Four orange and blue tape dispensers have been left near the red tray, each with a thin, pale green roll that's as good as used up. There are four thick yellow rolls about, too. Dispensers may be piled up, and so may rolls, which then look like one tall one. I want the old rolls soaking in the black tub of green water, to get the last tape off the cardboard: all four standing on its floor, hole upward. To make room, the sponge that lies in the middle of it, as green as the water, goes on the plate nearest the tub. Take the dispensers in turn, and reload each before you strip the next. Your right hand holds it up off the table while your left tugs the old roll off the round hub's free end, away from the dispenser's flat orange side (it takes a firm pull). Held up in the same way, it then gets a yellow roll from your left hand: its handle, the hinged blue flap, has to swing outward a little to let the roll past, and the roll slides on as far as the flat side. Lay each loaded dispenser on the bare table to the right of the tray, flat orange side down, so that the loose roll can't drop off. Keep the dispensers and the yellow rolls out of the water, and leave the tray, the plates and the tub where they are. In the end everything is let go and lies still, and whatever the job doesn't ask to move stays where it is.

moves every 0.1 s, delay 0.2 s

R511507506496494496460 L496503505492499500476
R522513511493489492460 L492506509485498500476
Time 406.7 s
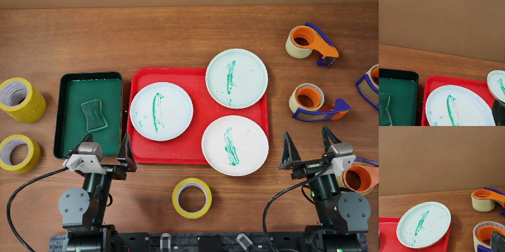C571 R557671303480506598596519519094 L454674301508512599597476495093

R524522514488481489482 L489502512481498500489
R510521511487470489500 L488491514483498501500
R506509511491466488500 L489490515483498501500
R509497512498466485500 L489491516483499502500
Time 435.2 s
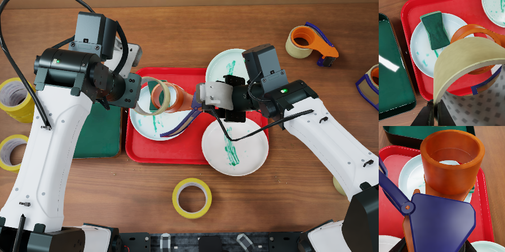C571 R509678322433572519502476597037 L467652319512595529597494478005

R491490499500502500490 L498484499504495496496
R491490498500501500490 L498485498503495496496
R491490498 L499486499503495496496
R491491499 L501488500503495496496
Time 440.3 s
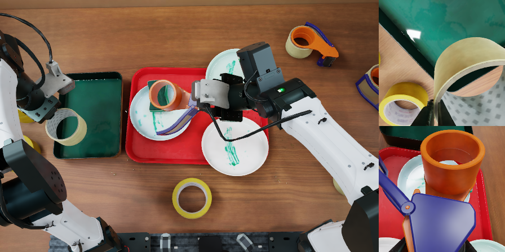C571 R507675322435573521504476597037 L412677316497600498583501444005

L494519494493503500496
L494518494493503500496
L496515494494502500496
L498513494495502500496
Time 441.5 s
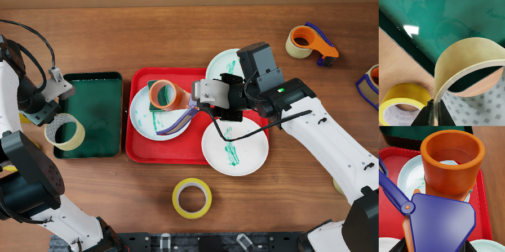C571 R507675322435573521504476597037 L410682316496600493580499440005

hold
hold
L500507503
L500514505
L500520504500500500496
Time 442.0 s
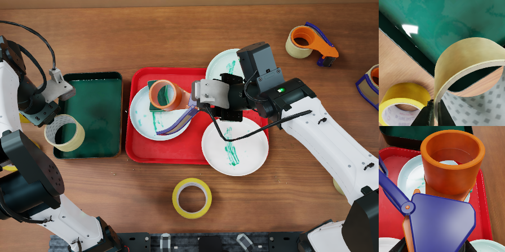C571 R507675322435573521504476597037 L410683315496600492580499440005

L501522504
L502523502
L502523501
L502517500
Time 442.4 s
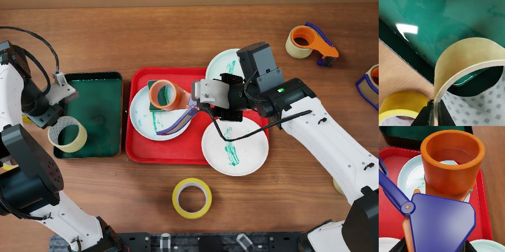C571 R507675322435573521504476597037 L409689316496600492580499440005

L502515500
L501513502
L502512502
L502511501
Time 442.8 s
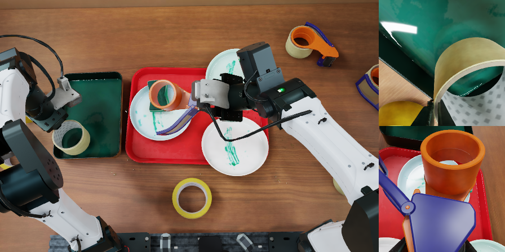C571 R507675322435573521504476597037 L409695316496600492580498440005

L502507501
L502507501
L501508502
L501509502
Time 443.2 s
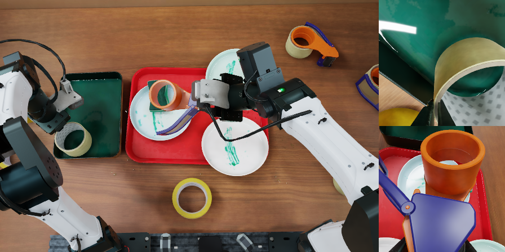C571 R507675322435573521504476597037 L409699316496600492580498440005

L502508501
L502505501
L501502502
L501501502
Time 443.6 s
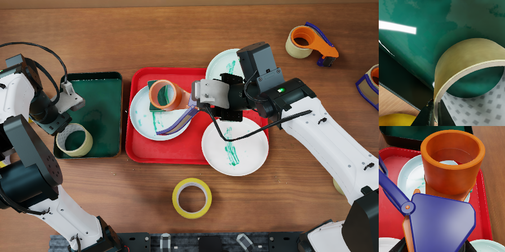C571 R507675322435573521504476597037 L409701316496600492580498440005

L501500502
L501500502
L501500502
L501500502
L501500502
hold
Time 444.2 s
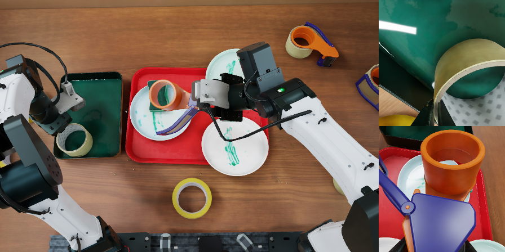C571 R507675322435573521504476597037 L409702316496600492580498440005

hold
L501500501501500501514
L500500500500500500509
L500500499500500500505
hold
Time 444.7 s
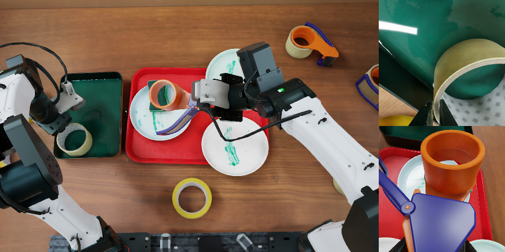C571 R507675322435573521504476597037 L409702316496600493580499440011

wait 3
L501493500
L501487500
L500482501
L498477505503500501500
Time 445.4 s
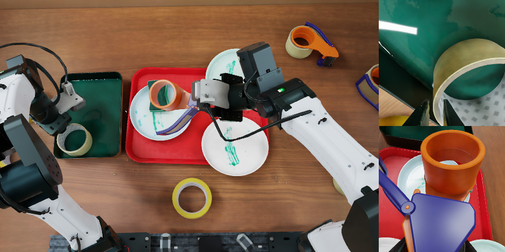C571 R507675322435573521504476597037 L409702316496600492580498440013

L498470508505500502523
L499466509506499503523
L505455507507499504511
L511446505507499504500
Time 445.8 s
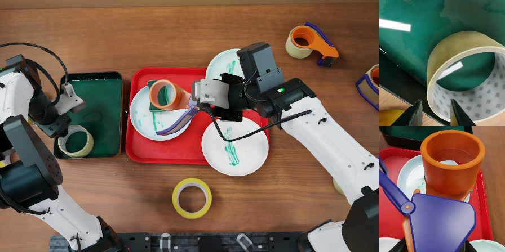C571 R507675322435573521504476597037 L410699314498599487580494440029

L520436501508499504500
L526431499509498504500
L532431495509497504500
L535433494510496504500
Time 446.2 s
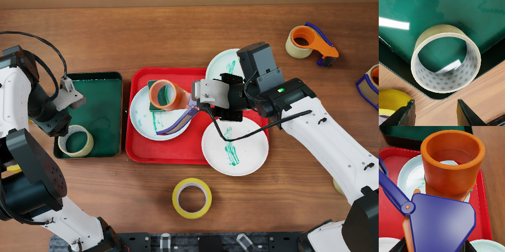C571 R507675322435573521504476597037 L416685311498599486580494440035

L539439491511495504500
L541443489513494504500
L540452488515494503500
L537460489516493502500
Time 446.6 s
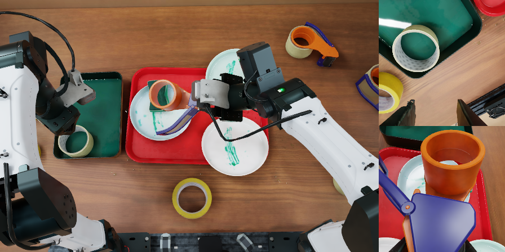C571 R507675322435573521504476597037 L428667305495599490580498441035

L535467487516493501500
L525479489510494499500
L527487486507494498500
L532492483505494497500
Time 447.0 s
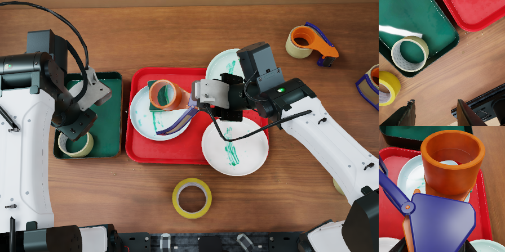C571 R507675322435573521504476597037 L441656301492600505582510443035

L540492480505495496500
L528491484505495496500
L527497484502494496500
L531504482499494496500
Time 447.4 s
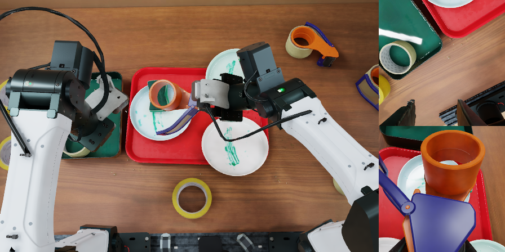C571 R507675322435573521504476597037 L451654296493599509583511445035

L539508479497494496500
L528504484498494496500
L526508484496493497500
L527513482494493499500
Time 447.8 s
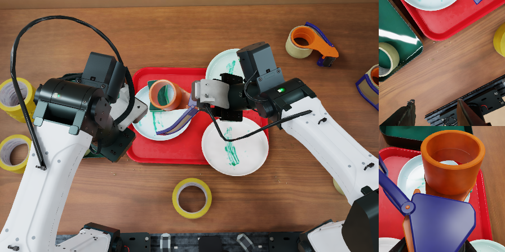C571 R507675322435573521504476597037 L461656291494600507584509446035

L532518480492494500500
L532523482495493499500
L532527484497493499500
L531529484499493498500
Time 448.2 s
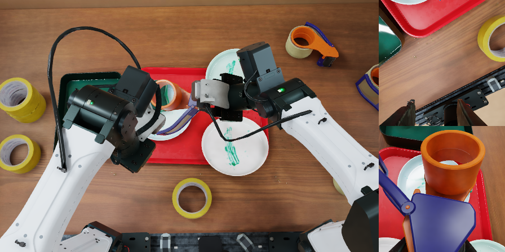C571 R507675322435573521504476597037 L470660286493600501585506448035

L522519488499494498500
L519520488500494498500
L522524489501494497500
L523528487500495498500
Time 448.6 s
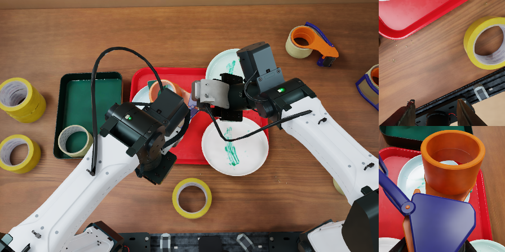C571 R507675322435573521504476597037 L478669282492600499586506450035

L517520489499495498500
L513518491499496498500
L512518493499497498500
L511519493
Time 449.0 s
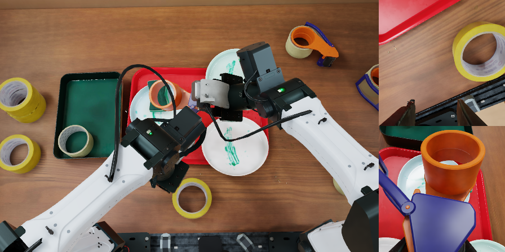C571 R507675322435573521504476597037 L484678279494600500588506452035

L509516494
L508513494
L507510495
L507509496500498499500
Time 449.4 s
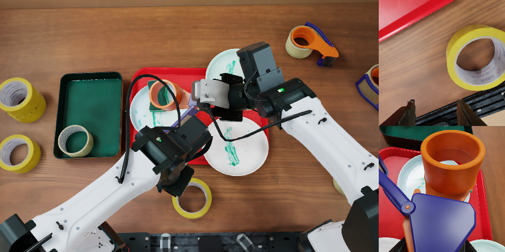C571 R507675322435573521504476597037 L487683277494600500588505454035

L507509496
L506509496
L506509496
L504506497
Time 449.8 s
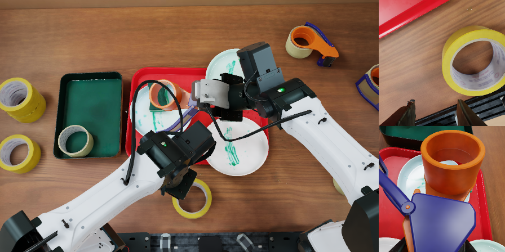C571 R507675322435573521504476597037 L488686276494600500589505455035

L503503498
L503501499
L503501499
L504501499
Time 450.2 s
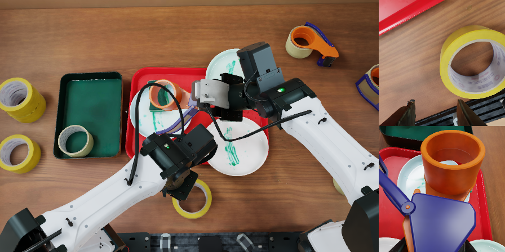C571 R507675322435573521504476597037 L489688276494600500589505455035

L503501499
L503501499
L502500499
hold
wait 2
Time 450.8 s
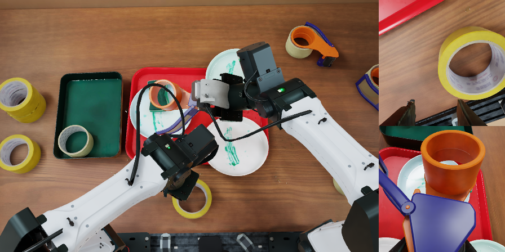C571 R507675322435573521504476597037 L489688276495600500589505455035

hold
L501512499
L502524497500500499500
L500531495
L498529495499500500500
L498523496
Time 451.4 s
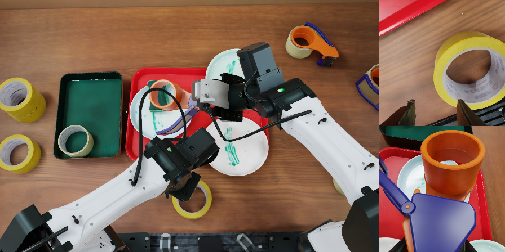C571 R507675322435573521504476597037 L491693276496600501589503455035

L498518497
L499514498
L499512499
L499510499
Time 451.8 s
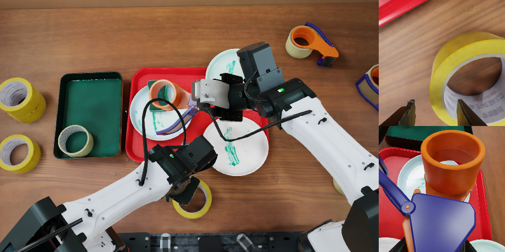C571 R507675322435573521504476597037 L491701275497600501589503455035

L499509499
L499509499
L499509499
L498508499
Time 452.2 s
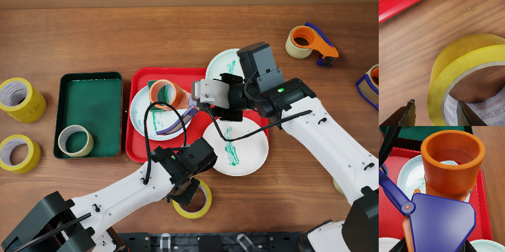C571 R507675322435573521504476597037 L491704275497600500589503455035

L498505499
L499502499
hold
hold
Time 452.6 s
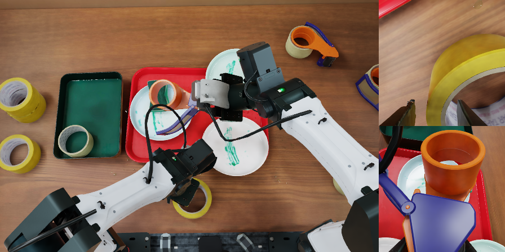C571 R507675322435573521504476597037 L490707275497600500589503455035

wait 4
L499500500500500500464
L499500500500500500464
L499500500500500500487
L499500500500500500489
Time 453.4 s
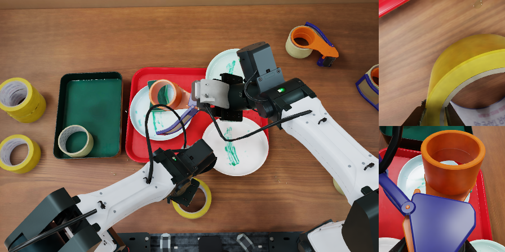C571 R507675322435573521504476597037 L490707274497600500589503455013

L500500500500500500489
L500500500500500500489
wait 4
L499487500
L499475500
L499461503502500499490
L506449511506499495490
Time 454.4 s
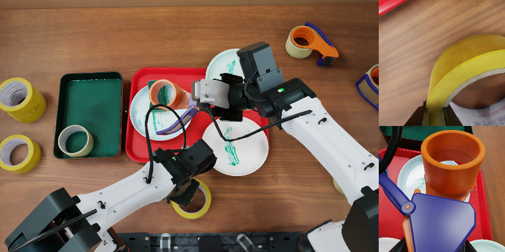C571 R507675322435573521504476597037 L489706273494600498589504455011

L504437518510498493490
L498431519511496494490
L493428523513495495490
L490427527515494496490
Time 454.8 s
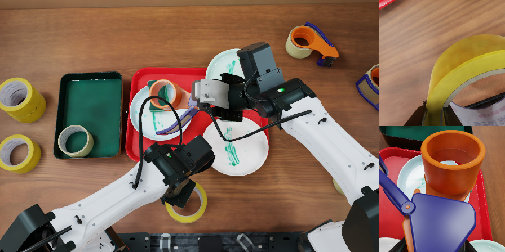C571 R507675322435573521504476597037 L487693272492600497589505456011

L487429530516494497490
L485429531516494498490
L484430535517494499490
L483431537518493499490
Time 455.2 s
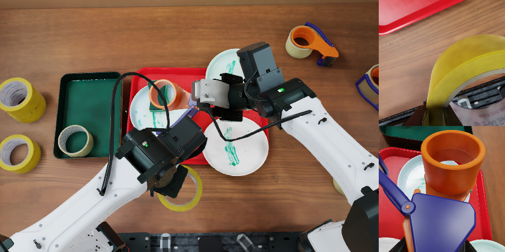C571 R507675322435573521504476597037 L483673277494600505592507462011

L482437544519492501490
L481443549518490503490
L483458551517490505490
L484469550516490506490
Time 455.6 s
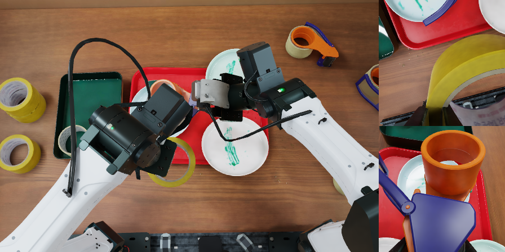C571 R507675322435573521504476597037 L480654287494598518596511473011

L486476547515491506490
L489484547515491505490
L491490544515491505490
L491493538513492505490
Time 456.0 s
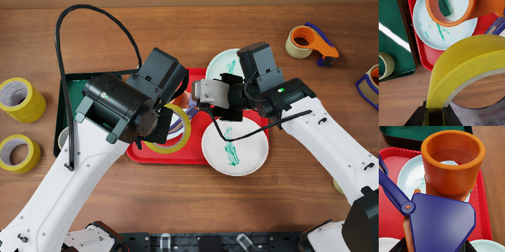C571 R507675322435573521504476597037 L478648302488595529597517484011

L491494532511492504490
L490492522508493503490
L490495517507494503490
L491496516506495502490
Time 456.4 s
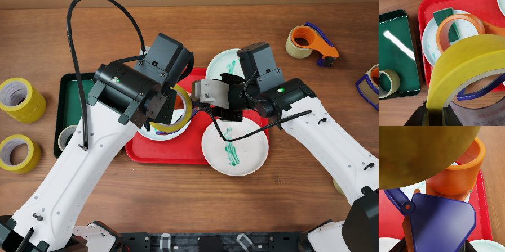C571 R507675322435573521504476597037 L479650312484592537597521490011

L491499515506495502490
L490502512504496503490
L490503510503496503490
L490502510503496502490
